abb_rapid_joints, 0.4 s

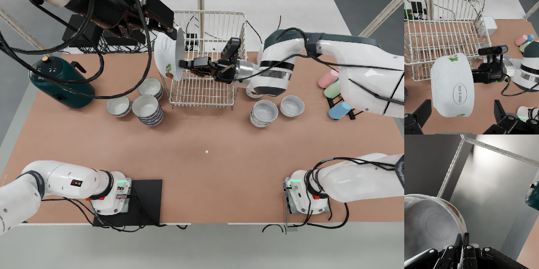R joints 22 -4 25 -126 134 120 -74, 350 86 531, 4 98 21, 41 18 -89, 7. L joints -12 -35 -28 -102 -21 106 -27, 281 117 679, 38 -44 -82, -31 -89 33, 89. Camera -55 18 936, 36 1 -93, -1 -100 -2
T_ROB_R: MoveAbsJ [21.8,-3.7,25.5,-125.7,134.3,119.8,-74.4], vmax, fine, tool0;
T_ROB_R: g_MoveTo 7.0;
T_ROB_L: MoveAbsJ [-12.3,-35.1,-27.6,-102.4,-21.1,106.4,-26.9], vmax, fine, tool0;
T_ROB_L: g_MoveTo 89.2;

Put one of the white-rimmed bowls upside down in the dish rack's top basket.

T_ROB_R: MoveAbsJ [22.5,-4.0,25.4,-125.6,134.9,120.2,-74.1], vmax, fine, tool0;
T_ROB_R: g_MoveTo 0.3;
T_ROB_L: MoveAbsJ [-12.3,-35.0,-27.6,-102.3,-21.1,106.4,-26.9], vmax, fine, tool0;
